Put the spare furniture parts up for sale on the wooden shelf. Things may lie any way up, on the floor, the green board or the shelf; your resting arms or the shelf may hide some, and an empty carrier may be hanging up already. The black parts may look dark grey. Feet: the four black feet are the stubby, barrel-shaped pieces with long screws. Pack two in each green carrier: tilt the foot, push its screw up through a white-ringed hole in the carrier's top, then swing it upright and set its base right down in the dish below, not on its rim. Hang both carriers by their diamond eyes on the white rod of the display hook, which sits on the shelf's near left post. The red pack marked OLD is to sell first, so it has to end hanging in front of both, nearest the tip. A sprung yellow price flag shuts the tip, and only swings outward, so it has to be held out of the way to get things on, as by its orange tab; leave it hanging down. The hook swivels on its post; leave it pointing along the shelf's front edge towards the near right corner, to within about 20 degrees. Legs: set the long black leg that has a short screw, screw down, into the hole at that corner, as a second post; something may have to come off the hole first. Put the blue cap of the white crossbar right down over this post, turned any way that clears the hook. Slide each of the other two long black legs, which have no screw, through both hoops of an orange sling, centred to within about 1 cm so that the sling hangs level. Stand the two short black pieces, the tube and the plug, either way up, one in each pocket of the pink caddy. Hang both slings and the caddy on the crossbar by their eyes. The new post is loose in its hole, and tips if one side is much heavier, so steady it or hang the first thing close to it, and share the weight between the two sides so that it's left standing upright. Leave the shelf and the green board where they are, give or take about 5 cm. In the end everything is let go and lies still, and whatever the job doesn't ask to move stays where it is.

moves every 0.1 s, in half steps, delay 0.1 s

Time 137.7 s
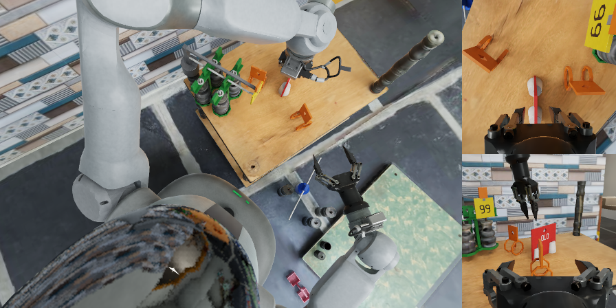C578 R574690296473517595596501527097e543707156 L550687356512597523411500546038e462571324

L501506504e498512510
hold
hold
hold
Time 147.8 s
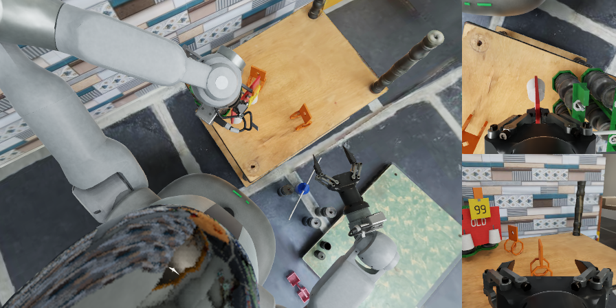C578 R574690296473517595596501527097e543707156 L506682326516596522421499561006e412571322

L466504479498516501494
L471502485498512501494
L474500491500512500494
L477502488500512500494
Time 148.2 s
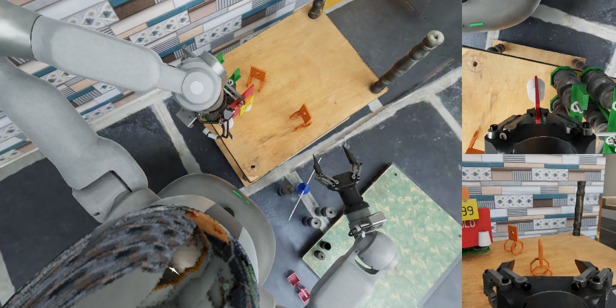C578 R574690296473517595596501527097e543707156 L498682321519596519431500572006e399579321

L481502490500510500494
L482502492500508500494
L488502495
L490504498501504502494
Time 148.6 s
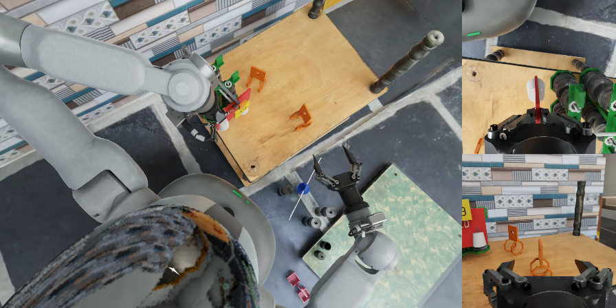C578 R574690296473517595596501527097e543707156 L494682320520596517435500576006e393585320

L489508502
L487510503500504500494
L490508501
L493506498500500500518
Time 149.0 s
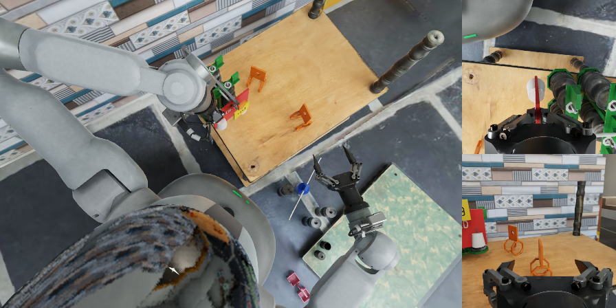C578 R574690296473517595596501527097e543707156 L492683321521596517437500578006e390588320

L495504497500500503518
L496504495498500501514
L499502498500500500505
hold
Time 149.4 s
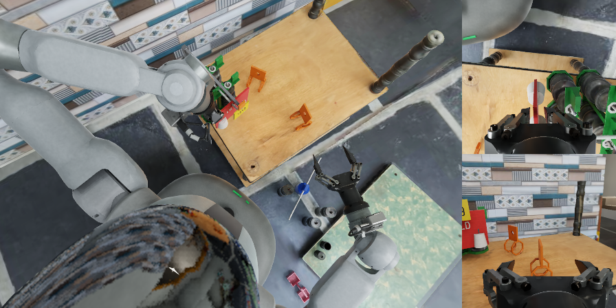C578 R574690296473517595596501527097e543707156 L492684320521596517437500578022e390588320

hold
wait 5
R500512494 L496486495
R500524487500502500500 L493472495
R498556473500504500500 L491456492498500501500
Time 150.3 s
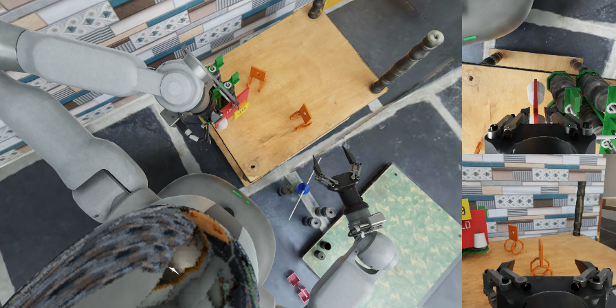C578 R574691295473517595596500527097e542707155 L491682320520596517437499578022e389588319

R498580464500506500500 L491444489496500501500
R494608453496508501500 L494448487490498501500
R487618445496510501500 L497460481483494502500
R479622442493510501500 L500480466475492505500
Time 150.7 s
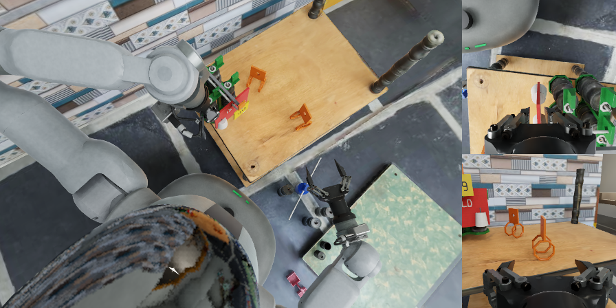C578 R573706289476518595597499524097e533705149 L489674316519597513437502578022e386586315

R475622440491508502500 L504494452470490508500
R475620440490508501493 L510518423459488511500
R479624439490510501493 L514534403452484515500e561486540
R482622439491510502490 L515540392450482519500e572494554
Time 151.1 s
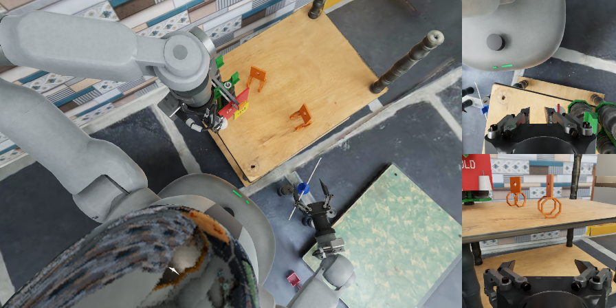C578 R567734275483524596598499518094e518701140 L490674302512598486429518569022e393578315

R483624438491508502493 L516538389450484519500
R487622435493506501491 L511530406459484517506
R488624431493506501494 L506526424466482516506
R494620429493506501492 L500528450475482511506e511542538
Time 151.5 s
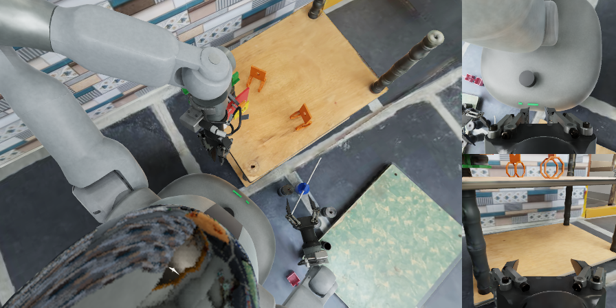C578 R565757262487528595599499513084e512699137 L492681280503590456419528551025e406578324

R496614427494504502494 L492534470481480506500e480564535
R497596444494504502492e514502501 L484544487483472499500
R499580462494504502494e517504504 L476556502483466499500
R495558491494502502494 L473556515483460499505
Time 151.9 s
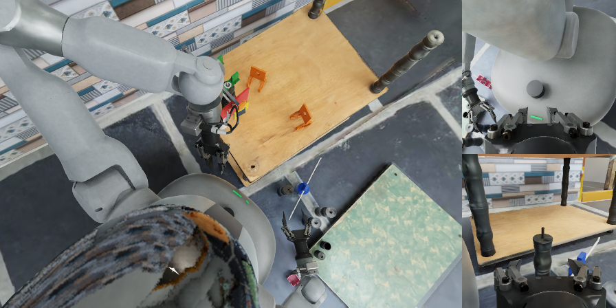C578 R565778250490532594599500510075e512700138 L490690276509583446410531532029e400591328

R496544511 L475552524485458497505e368676463
R494530542 L478546527485460497506e398608448
R491526560 L485538523483462496500
R489518554 L477548546484452500505e487406454
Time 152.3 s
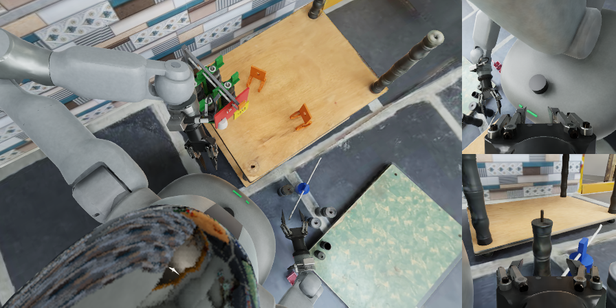C578 R565787253491534593600500510071e514703142 L485700281526577442406534503035e381611323

R489512536 L469558556479442503500e499406459
R493508516e511500498 L463560561478444505500
R495502507e515494490 L467558560480448504500
R496502498 L469554559484456506500
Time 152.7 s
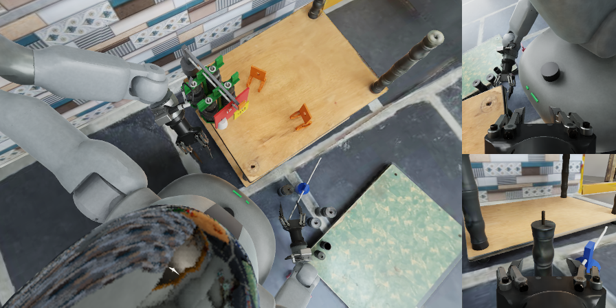C578 R564788260491534594600501509071e515705146 L481709290545570445411532468038e380597316

L472548553485464505500
L481534540491476502500
L487524527496486501500
L496510514497494500500
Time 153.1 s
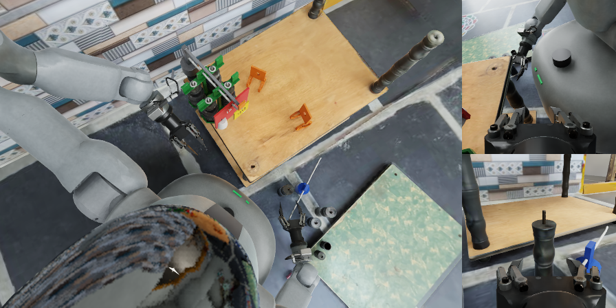C578 R563789260491534594600501510071e516705145 L476719300556567451421525444038e380597317

L500504506e493510498
hold
L503500503
hold
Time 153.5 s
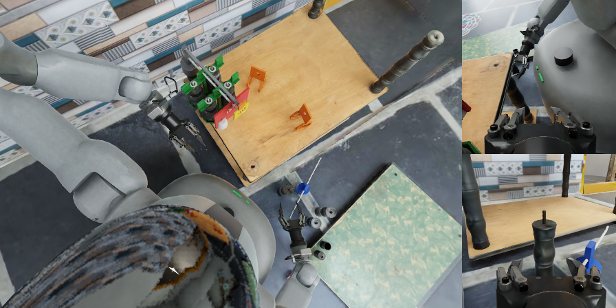C578 R563789260491534594600501510071e517705145 L475720301558566452423525442038e380599317

hold
R500508524
R497514542
R493512551
R493510541
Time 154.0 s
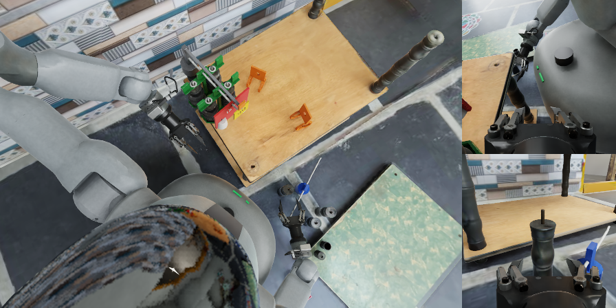C578 R563790264491534594600500510071e517706148 L475720302558566452423525441038e379599317

R494506524e515502505
R496504520e517500501
R496508517
R498506520
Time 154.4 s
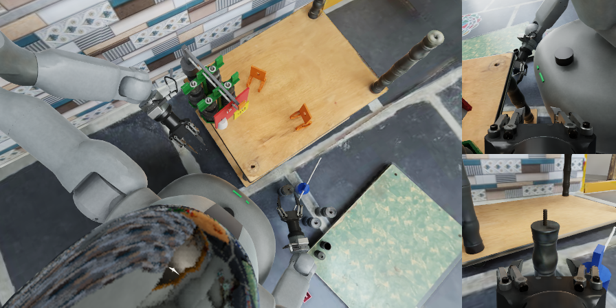C578 R562792269491534594600501509071e519707150 L475720302558566452423525441038e379599317

R497506518
R494506518
R497504518e514502504
R497504518e517500501
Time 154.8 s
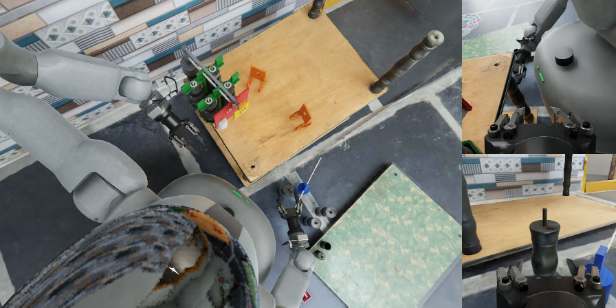C578 R562793272491534594600501510071e520708152 L475720302558566452423525441038e379599317

R496504511
R500500506499498498460
R501498502499500498460
R501498502502500499460
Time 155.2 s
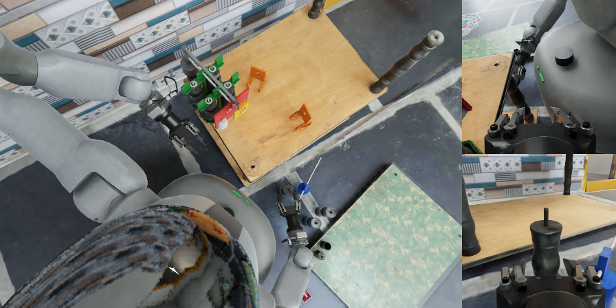C578 R562794274491534593600501510061e522709152 L475720302558566452423525441038e379599317

R500500500502500499460
R498500501500500500460
R500500503500500500460
hold
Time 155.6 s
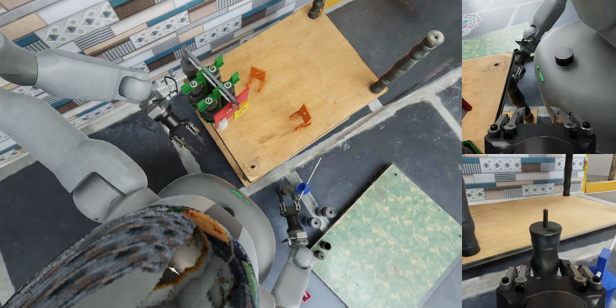C578 R562794274491534594600500510042e522708152 L475720302558566452423525441038e379599317

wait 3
R500486500
R500472500
R501430502504500489490
R507396502509500479490
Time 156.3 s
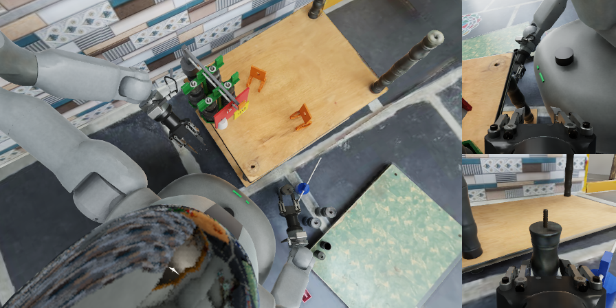C578 R561790274491534593600499510042e521707150 L475720302558566452423525441038e379599317

R503366503512498471490
R501352504514500464490
R497344505517500459490
R492344507516500457490
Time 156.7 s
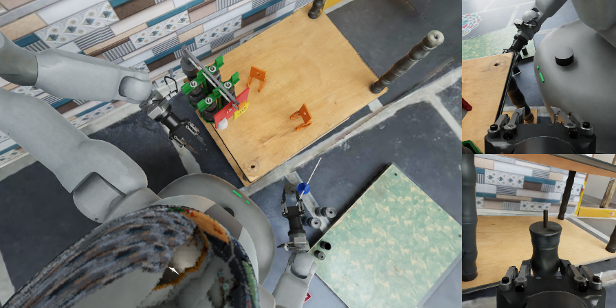C578 R561766274498529596597477509042e514700138 L475720302558566452423525441038e379599317

R492342507518500456490
R492342509521500453490
R492346509521502448490
R491346511523504446490
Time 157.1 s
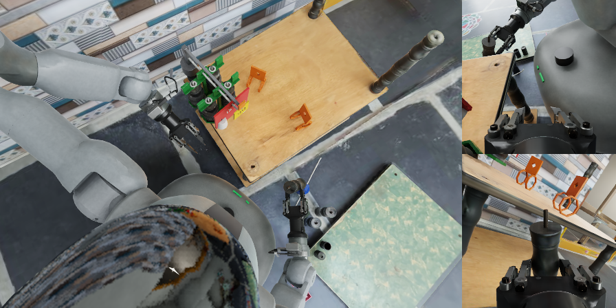C578 R559736275506517598584445504042e506693130 L475720302558566452423525441038e379599317

R493356511523506446490e476478484
R498368513524508445490e493482485
R493390514523506446490
R493406514521506448490
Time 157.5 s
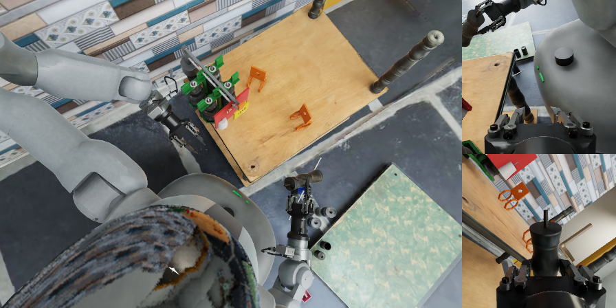C578 R559709277514497599554416490042e501689128 L475720302558566452423525441038e379599317

R499422514524510448490e515512508
R503430516525512449490e535518510
R494454518521508448490
R496462517521508448490
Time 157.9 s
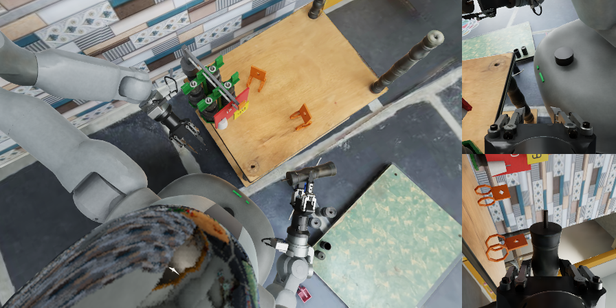C578 R560694280516477596521406474042e502691130 L475720302558566452423525441038e379599317

R494474518521510448490
R492482518521510448490e547536533
R483490517522506449490e557532533
R470498518520504446490
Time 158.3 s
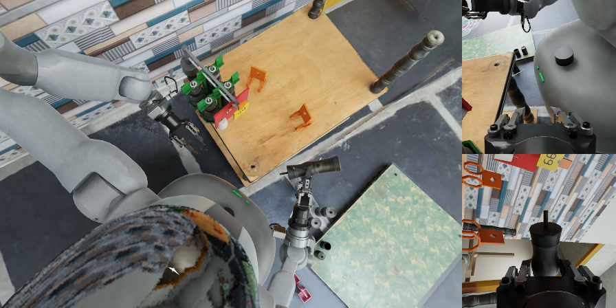C578 R558686283508454589476413457042e509700139 L475720302558566452423525441038e379599317

R460506518517504446490
R452510518514502446490
R439512515513498444490e551516525
R432512513513498444490e551510519
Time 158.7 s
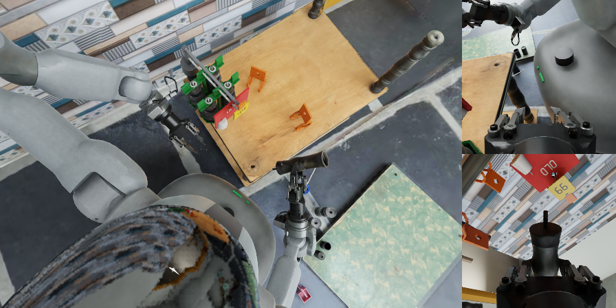C578 R548687286488444582443436448042e517705146 L475720302558566452423525441038e379599317

R420518511510496444490
R416520509507494444490
R417520508507492444490
R421520507507492444490
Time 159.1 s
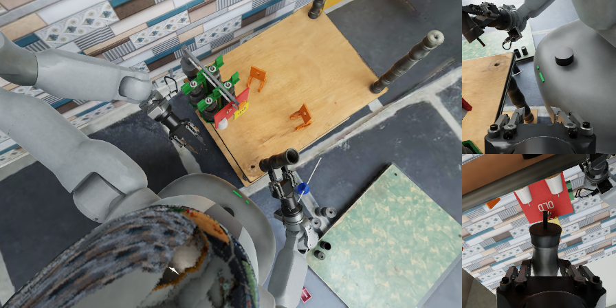C578 R531691289462450578424469443042e525707149 L475720302558566452423525441038e379599317

R439518505505494454490
R457514502503496463490
R479510500502496475490
R492504499503498485490
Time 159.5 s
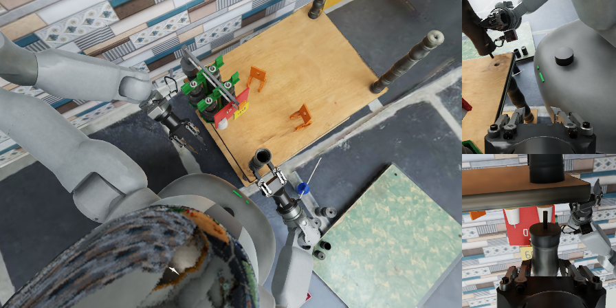C578 R520696290445463575421495439042e529707150 L475720302558566452423525441038e379599317

R497502500502498493490
hold
hold
hold
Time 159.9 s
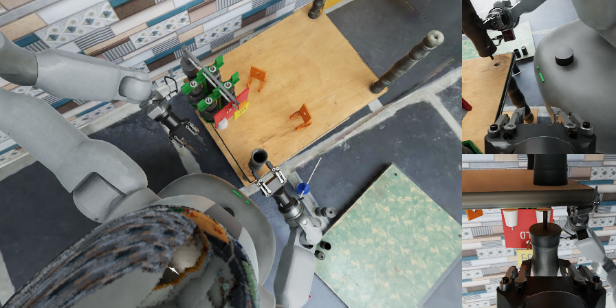C578 R519696290442465574421500439042e531707150 L475720302558566452423525441038e379599317

R500496497
hold
hold
hold
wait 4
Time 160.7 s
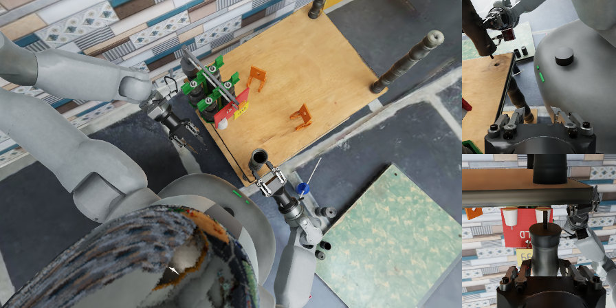C578 R519696290442465574421500438042e531707150 L475720302558566452423525441038e379599317

R500510503
R500518506498502501490
R501516507
R498514504
R498516504
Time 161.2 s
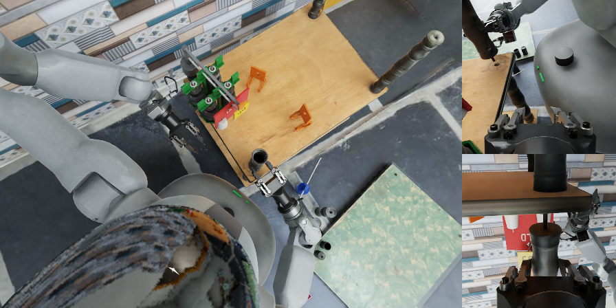C578 R519698290443465574421499439042e531707151 L475720302558566452423525441038e379599317

R498512504
R498510504
R498514501e485506510
R498512501e485506510
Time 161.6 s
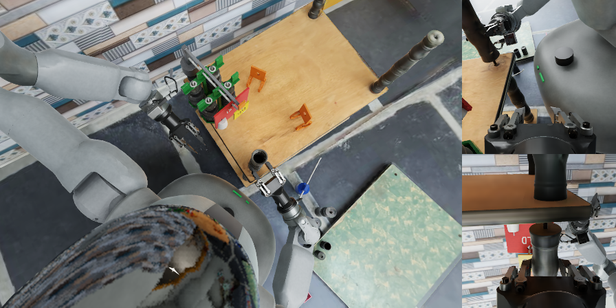C578 R519701290443465574421499439042e530707151 L475720302558566452423525441038e379599317

R503506503
R501502502
R500502503
hold
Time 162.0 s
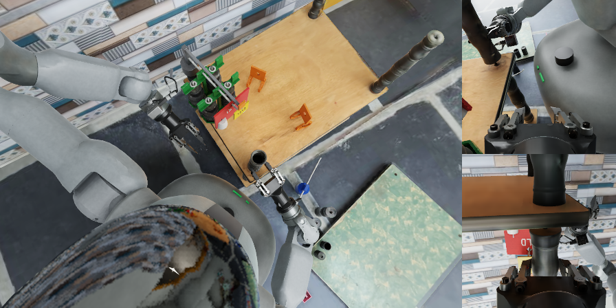C578 R519702290443465574421499439042e529708152 L475720302558566452423525441038e379599317

R501508502
R501514502
R500516503
R500514503
R500514503
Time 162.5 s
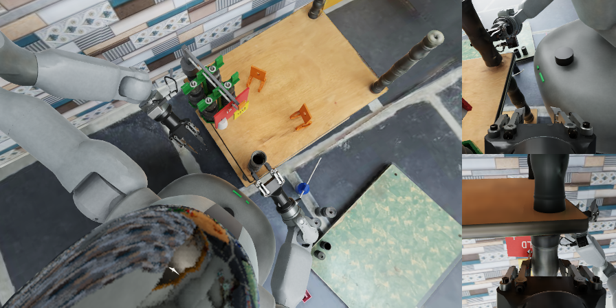C578 R519704290443465574421499439042e529708153 L475720302558566452423525441038e379599317

R498516504
R498510504
R497502503500500500530
R498500501500500500530
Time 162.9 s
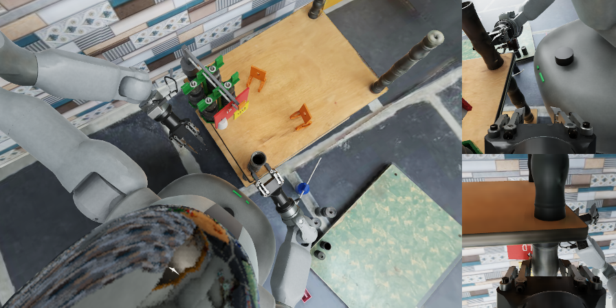C578 R519707290443465575421499439043e528709154 L475720302558566452423525441038e379599317

R498500501500500500527
R498502501500500500511
hold
hold
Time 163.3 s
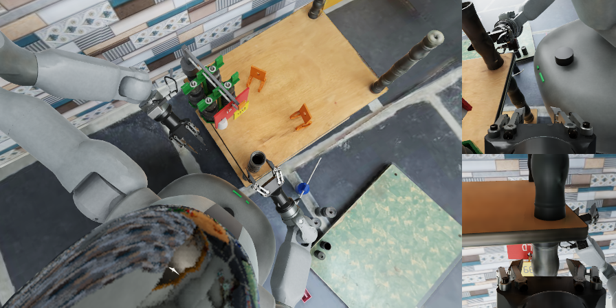C578 R519707290443465574421499439071e529709153 L475720302558566452423525441039e379599317

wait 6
R509500489
R517500477
R540502455494502500500
R556502436490504498500
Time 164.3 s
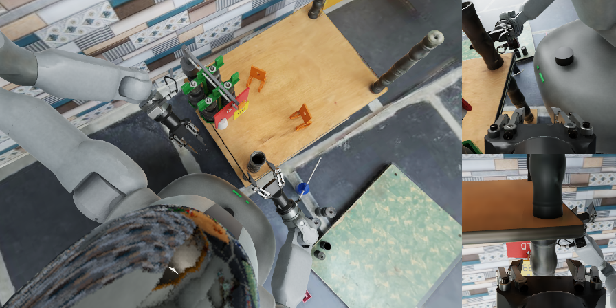C578 R521707287443465574421498439071e529707151 L475720302558566452423525441039e379599317

R564504440476508497500
R566504451463512497500
R571498463455516497500
R574498473448518497500
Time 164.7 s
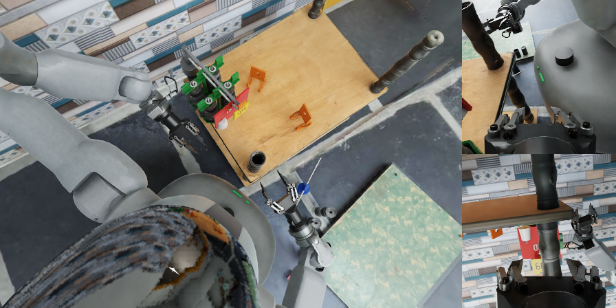C578 R531708278447477582418488444071e532699138 L475720302558566452423525441039e379599317

R569502483448518497495e549418431
R566506488448518497495e551426449
R559524486448520500491
R557532483450522500493
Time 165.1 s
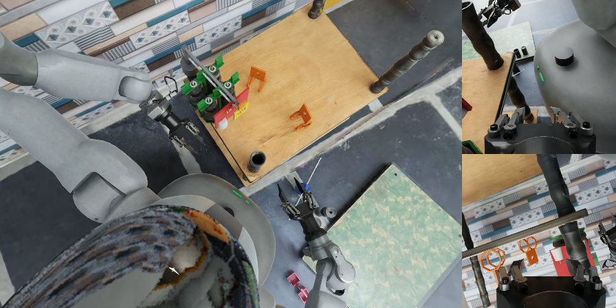C578 R546712275460512591411469466068e540684124 L475720302558566452423525441039e379599317

R553552478450526500491
R553564476452528499494
R546578474456528498491e519486497
R547586475459528495493e528492505
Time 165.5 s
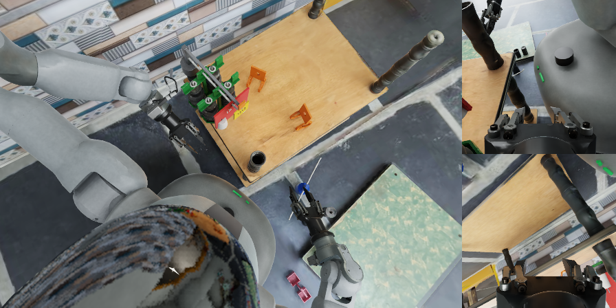C578 R560726269481549585408461502057e542679121 L475720302558566452423525441039e379599317

R537598476461522494491
R537600482465522490494
R541608489467524486491e524534537
R540614495467522486493e532538549
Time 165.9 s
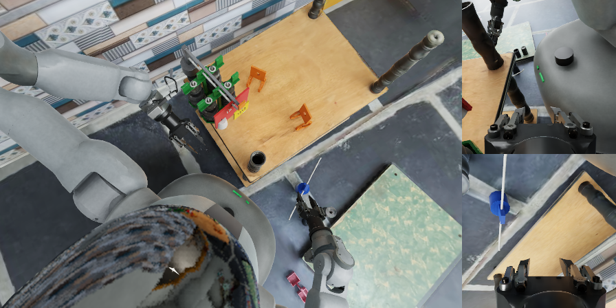C578 R571747265501572570409472530048e545683125 L475720302558566452423525441039e379599317

R537622500467518483493
R536626508469518482500
R520608520477514488500e517552572
R514586525485510492500e535530562
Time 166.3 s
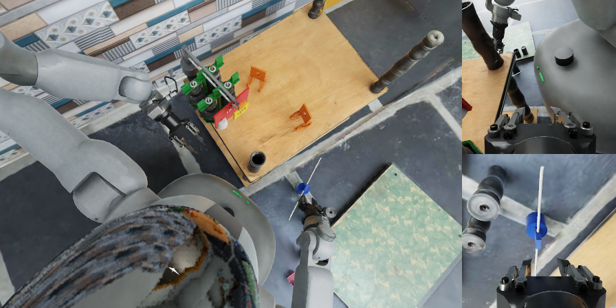C578 R581770265520584551412493547040e547694138 L475720302558566452423525441039e379599317

R512560514489504493500
R504542507493502498500
R502518506e520500514
R501504502e521494506
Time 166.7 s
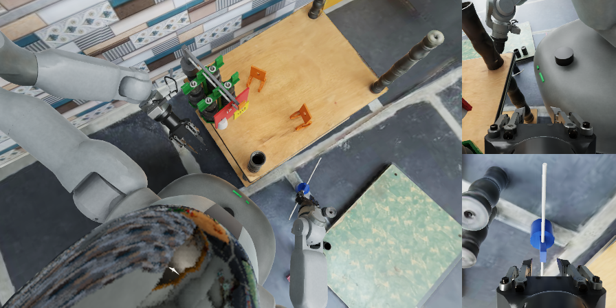C578 R583781269525586545414498551040e551699146 L475720302558566452423525441039e379599317

R503500495
R503502495
R503500497
hold
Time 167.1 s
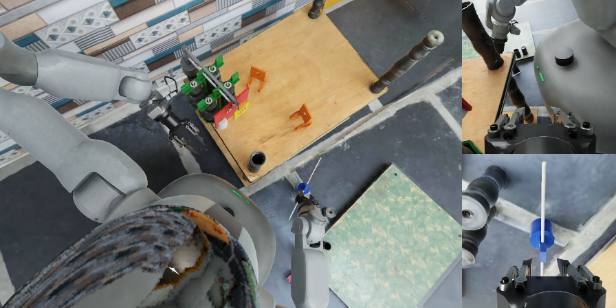C578 R583781269525586545414499551040e553698147 L475720302558566452423525441039e379599317

R508520509
R514536517
R512540516e533498529
R509534513e539492524
R508520501
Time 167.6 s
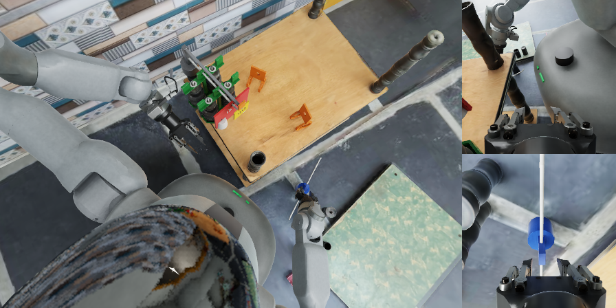C578 R585787273525586545414498551040e556699151 L475720302558566452423525441039e379599317

R506518498
R505518503
R505516506e529490515
R504514507e534488515
